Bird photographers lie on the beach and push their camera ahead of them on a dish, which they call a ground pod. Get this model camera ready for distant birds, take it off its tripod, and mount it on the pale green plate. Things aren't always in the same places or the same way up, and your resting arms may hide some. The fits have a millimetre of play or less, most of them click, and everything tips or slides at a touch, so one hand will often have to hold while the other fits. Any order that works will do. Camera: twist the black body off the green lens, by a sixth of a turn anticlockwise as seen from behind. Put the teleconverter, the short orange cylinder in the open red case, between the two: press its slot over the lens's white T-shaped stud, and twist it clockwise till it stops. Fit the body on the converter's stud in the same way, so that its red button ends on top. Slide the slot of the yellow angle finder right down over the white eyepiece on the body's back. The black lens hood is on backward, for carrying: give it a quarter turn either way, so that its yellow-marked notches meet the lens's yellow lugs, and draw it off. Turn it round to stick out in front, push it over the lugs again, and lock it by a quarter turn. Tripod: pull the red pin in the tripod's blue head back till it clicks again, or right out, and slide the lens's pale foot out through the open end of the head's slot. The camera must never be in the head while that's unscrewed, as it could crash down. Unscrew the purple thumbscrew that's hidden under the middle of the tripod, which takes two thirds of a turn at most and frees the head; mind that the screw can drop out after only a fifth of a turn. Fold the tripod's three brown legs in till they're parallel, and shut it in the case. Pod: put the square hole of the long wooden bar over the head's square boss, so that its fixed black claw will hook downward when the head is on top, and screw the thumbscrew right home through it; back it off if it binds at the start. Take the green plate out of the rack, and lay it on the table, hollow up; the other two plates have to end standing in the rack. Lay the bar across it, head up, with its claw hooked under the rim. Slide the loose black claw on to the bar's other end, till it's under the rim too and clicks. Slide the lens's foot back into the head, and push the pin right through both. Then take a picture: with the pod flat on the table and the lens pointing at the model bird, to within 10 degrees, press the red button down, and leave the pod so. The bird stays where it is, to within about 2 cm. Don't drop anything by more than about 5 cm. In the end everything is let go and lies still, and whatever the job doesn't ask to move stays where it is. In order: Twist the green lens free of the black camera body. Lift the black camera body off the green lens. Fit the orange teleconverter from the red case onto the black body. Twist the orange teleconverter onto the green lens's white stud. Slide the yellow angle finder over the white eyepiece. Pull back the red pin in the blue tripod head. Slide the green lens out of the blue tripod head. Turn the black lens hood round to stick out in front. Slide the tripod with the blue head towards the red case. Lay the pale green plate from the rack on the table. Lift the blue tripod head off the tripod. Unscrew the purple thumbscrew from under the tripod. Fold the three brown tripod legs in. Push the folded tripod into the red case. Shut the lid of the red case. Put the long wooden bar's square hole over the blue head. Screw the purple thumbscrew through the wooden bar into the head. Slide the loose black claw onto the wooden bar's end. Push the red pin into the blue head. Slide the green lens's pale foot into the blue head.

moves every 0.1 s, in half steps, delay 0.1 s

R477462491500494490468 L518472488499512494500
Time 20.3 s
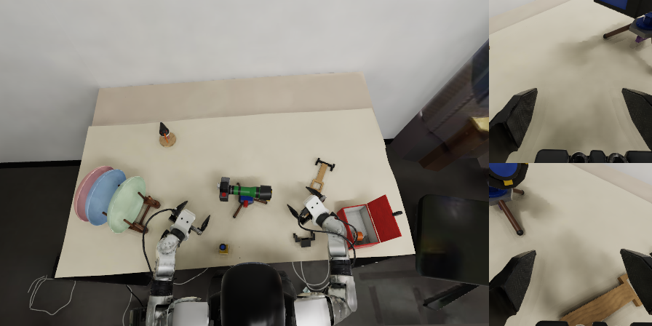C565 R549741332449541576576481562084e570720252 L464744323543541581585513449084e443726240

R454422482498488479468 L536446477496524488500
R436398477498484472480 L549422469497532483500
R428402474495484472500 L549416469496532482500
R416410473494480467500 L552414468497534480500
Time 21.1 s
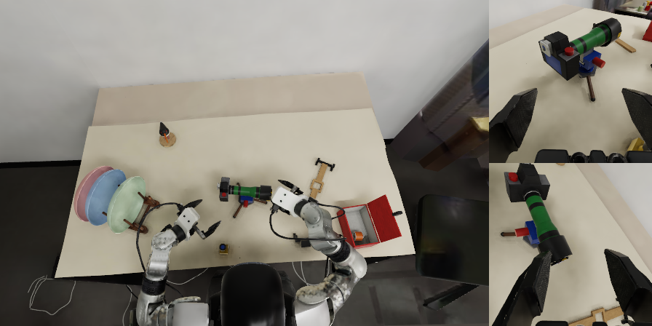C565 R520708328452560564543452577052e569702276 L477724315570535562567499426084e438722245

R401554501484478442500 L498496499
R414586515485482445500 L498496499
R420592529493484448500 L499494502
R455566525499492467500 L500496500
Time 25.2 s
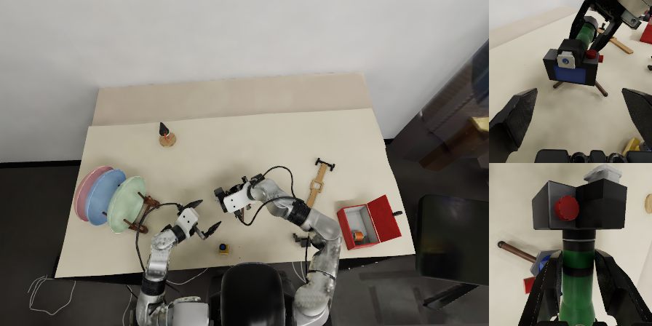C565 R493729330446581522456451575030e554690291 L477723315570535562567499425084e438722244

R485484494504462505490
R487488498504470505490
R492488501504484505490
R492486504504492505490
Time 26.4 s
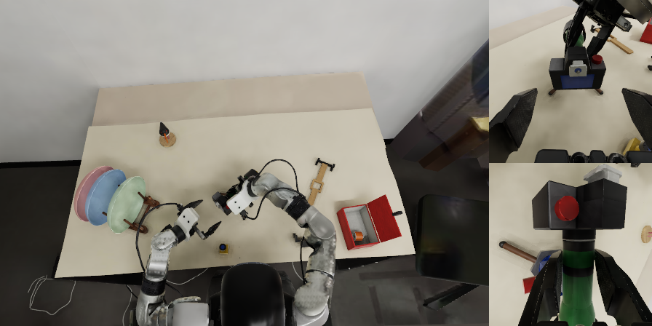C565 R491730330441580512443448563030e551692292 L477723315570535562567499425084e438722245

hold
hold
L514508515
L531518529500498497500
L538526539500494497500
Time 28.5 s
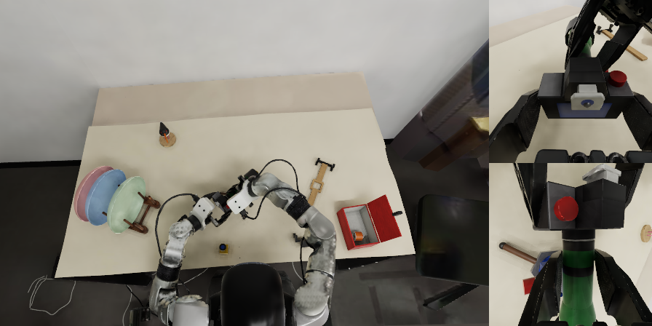C565 R491730330440579512444448564030e551692292 L486728324570534563569492428072e445726254

L502502497464502465490
L502500497464502465490
L503500495463502466490
L503500495464502465490
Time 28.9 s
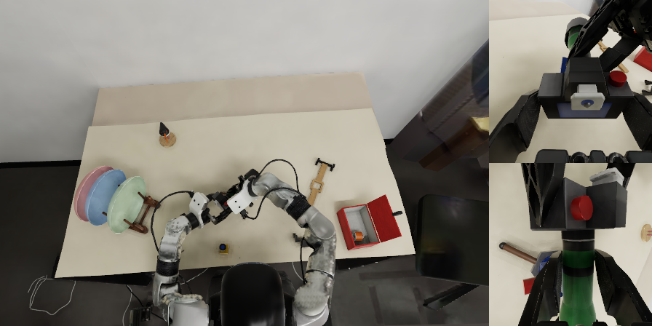C565 R492730330440579513444448564030e551692292 L486728324576532556565465432072e446726257

L503500495464502465490
L503500495464502465490
L503500495463502466490
L503500495463502466490
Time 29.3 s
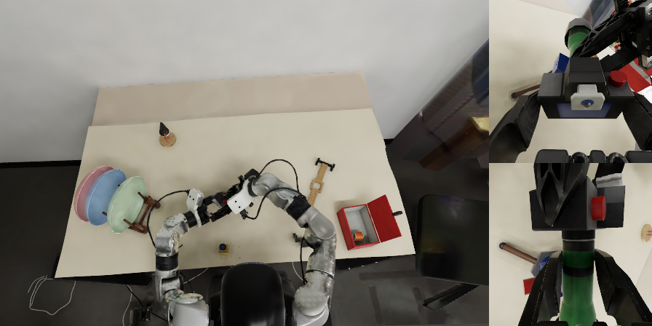C565 R492730330440579513444448564030e551692292 L486728324582527550556441442072e448725260

L503500495462504463490
L503500495464504465490
L503500495464502465490
L503500495463502466490
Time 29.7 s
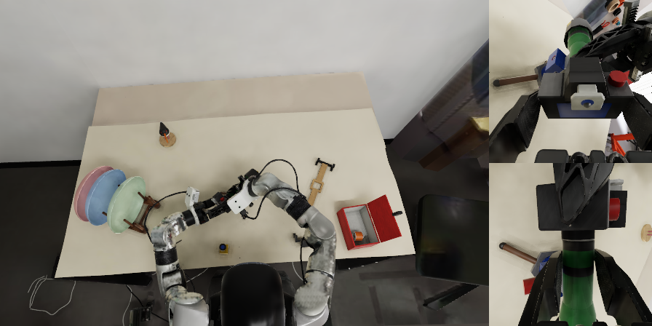C565 R492730330440579513444448564030e551692292 L486728324587520545542421456072e450725263

L503500495463502466490
L503500495479504481490
L503500495497502498490
L500500490504502505490
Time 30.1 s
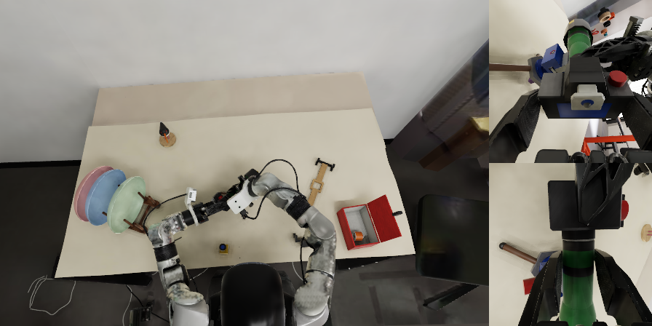C565 R492730330440579513444448564030e551692292 L486728324589515543531411467072e450724265

L494498488504502505490e477496484
L495500489e475494487
L495500487
L494498488
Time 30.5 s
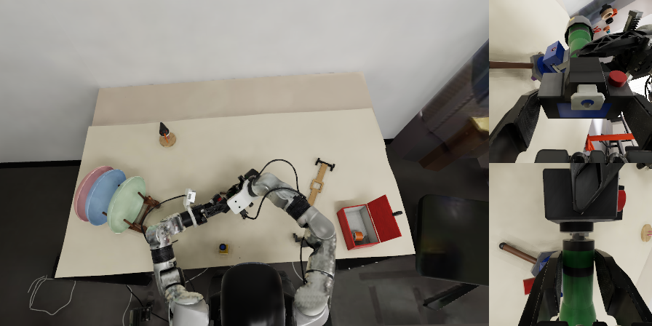C565 R492730330440579513444448564030e551692292 L486729323589517543533412465072e448724263

L494498488
L495494494
L497492498
L497492498
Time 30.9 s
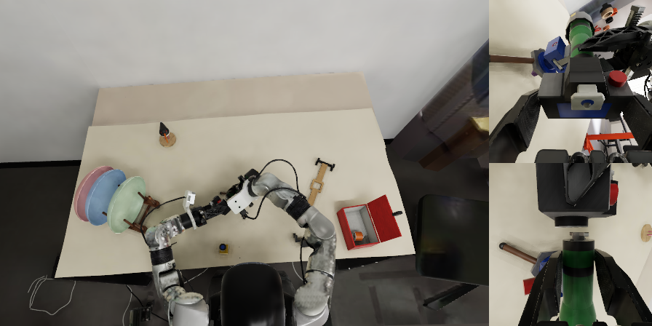C565 R492730330440579513444448564030e551692292 L485729322589517542533412466072e447724262

L497492498
L497492498
L498494499
hold
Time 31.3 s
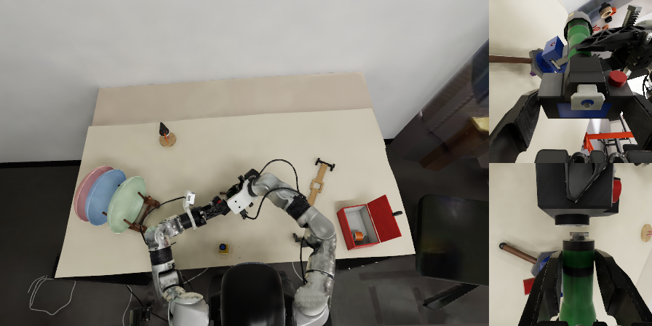C565 R492730330440579513444448564030e551692292 L485728321589517542532412465072e447724262

hold
hold
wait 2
R498500499500500500523
R498500499500500500523
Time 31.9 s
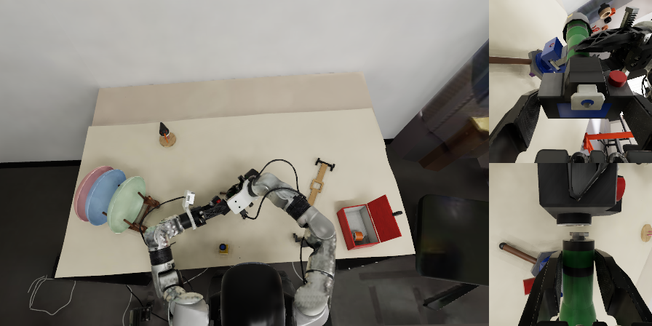C565 R492731330441579512444448564032e551692292 L485728321589516542532412465072e447724262

R498498499500500500519
R499486509
R499484509
R500488507
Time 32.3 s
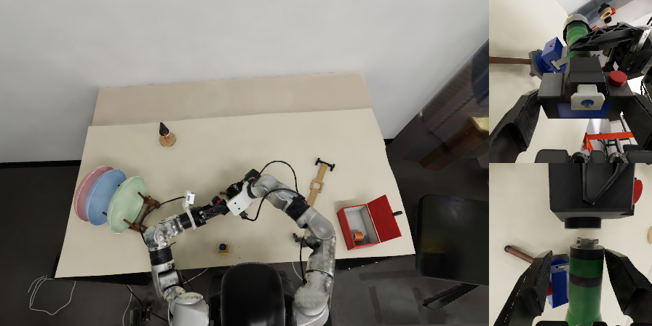C565 R492732329441580511443449565051e551692292 L485728321589516542532412465072e447724262

R499492504
R517474497
R536452491499504502500
R552448478495522504491
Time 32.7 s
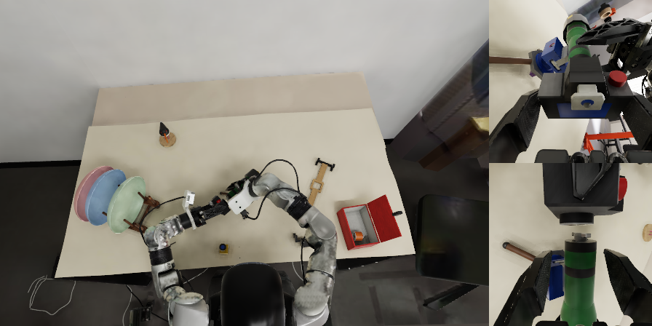C565 R495728330441580513444448565051e555691290 L485728321589516542532412465072e447724262

R551454465488536506491
R555466453483552510494
R557472447479562512500
R563476446478570514500
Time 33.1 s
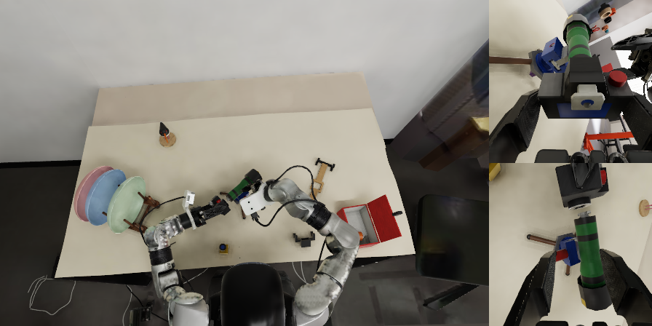C565 R506720324442578523468452582042e567687284 L485728321589516542532412465072e447724262

R563474446478570514500
R566480451479570512500
R573484456479570509500
R577492461479572509500
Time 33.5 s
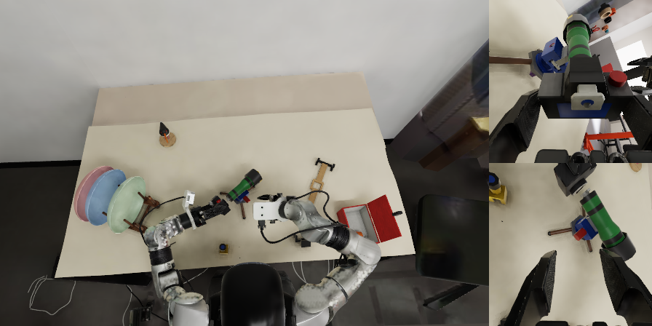C565 R516716315448577537509462592042e576687276 L485728321589516542532412465072e447724262

R583496466477572511500
R588504469477574511500
R590508473477572511500e533490443
R592516474476570510500e545460416
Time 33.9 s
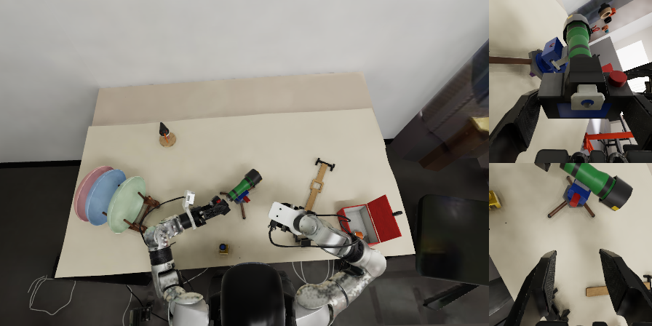C565 R531716309462579547550474583042e580688268 L485728321589516542532412465072e447724262

R592520482477570511500
R579522485481564521500
R589522489483564517500
R607518495488562514500e512498428
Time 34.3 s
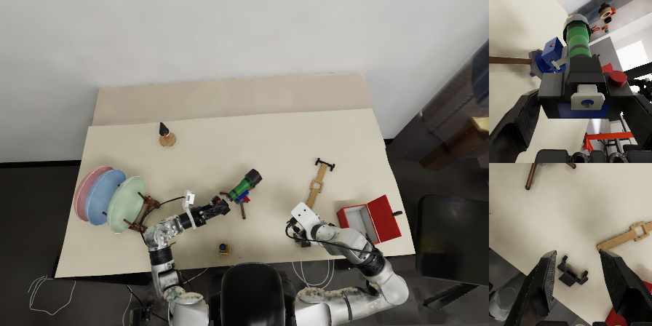C565 R548722304478586546581490558042e586684254 L485728321589516542532412465072e447724262

R620510504495562511500
R634516502497556510500
R652526493492550501500
R658536482490538497500e500514456
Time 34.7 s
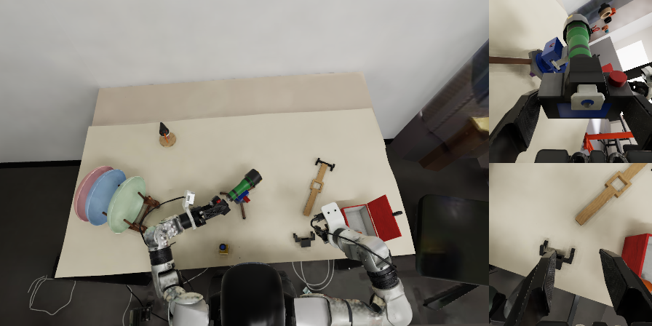C565 R567725303484586549595501530042e587687244 L485728321589516542532412465072e447724262

R661538474489530495500e499482453
R660534479495520494500
R654524487502514494500
R607518488499508492500
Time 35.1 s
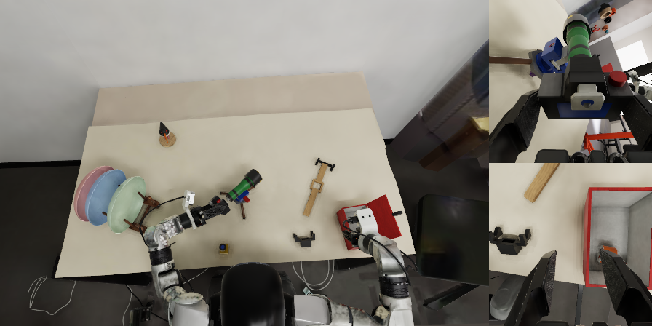C565 R592731300490588547599504515042e587688238 L485728321589516542532412465072e447724262

R558514484496504492500
R519508487495500494500
R514508488495500494500
R513508489493500495500
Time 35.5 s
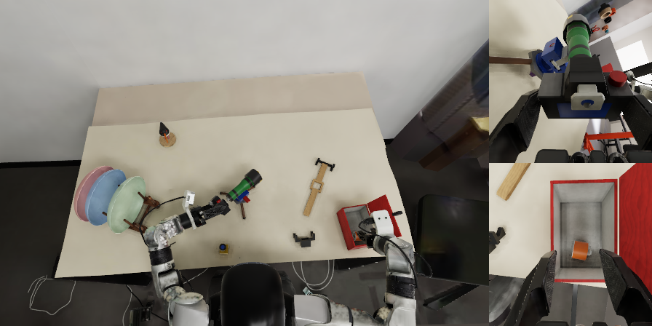C565 R598732299492588547599502514042e587686238 L485728321589516542532412465072e447724262

R513508489495500497500
R509506491
R505504493
R502502497
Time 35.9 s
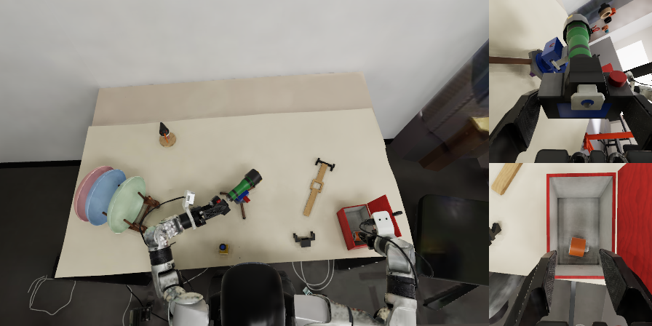C565 R599733298493589545599501514042e587686238 L485728321589516542532412465072e447724262

hold
hold
hold
R498478520490480493500
R494456543479460485500
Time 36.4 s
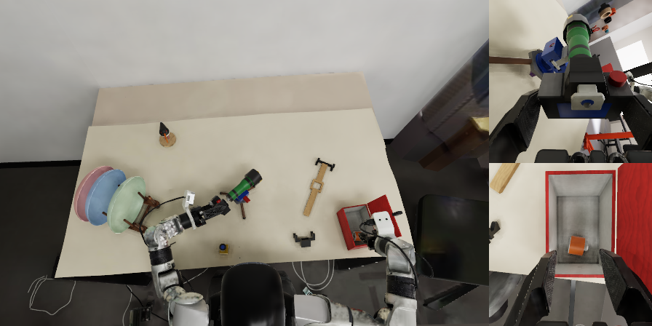C565 R599732299492589544599501517042e586683241 L485728321589516542532412465072e447724262

R497450549472446478500
R500468532468448482500
R513520489455452480500
R525550464444452468500
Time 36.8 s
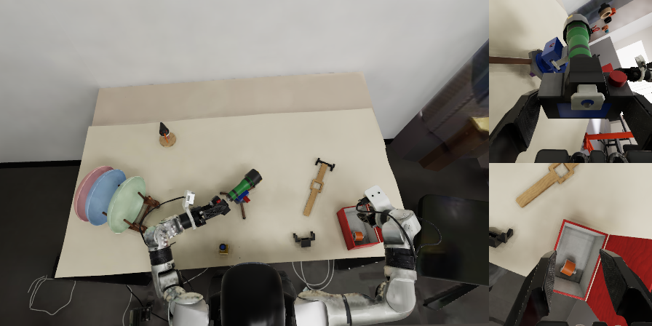C565 R595721312487594533585494552042e585677254 L485728321589516542532412465072e447724262

R520542465454446468500
R511536474462444471500
R506536475467442474500
R502534480470440476500
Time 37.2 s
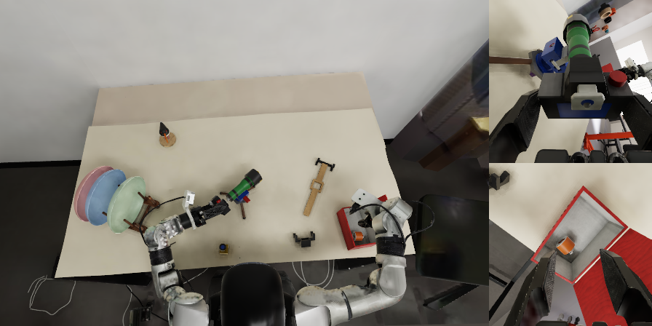C565 R596727307497600506562497578042e584682260 L485728321589516542532412465072e447724262

R499532480470440476500
R497532483470440476500
R498530486470440476500e493498517
R498528486471438479500e493496517
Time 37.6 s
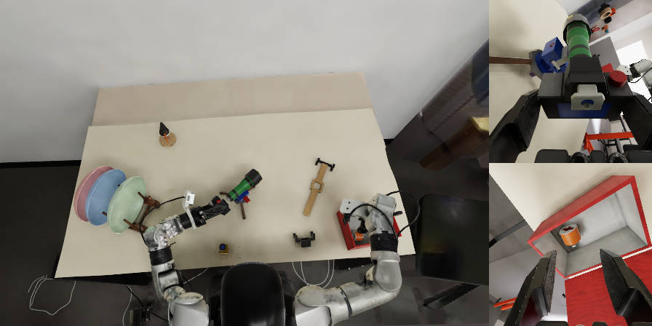C565 R596733304510599490532507595042e583684262 L485728321589516542532412465072e447724262

R499530484469438478500
R501532481469440478500
R497520493480460486500
R500506497490480493500
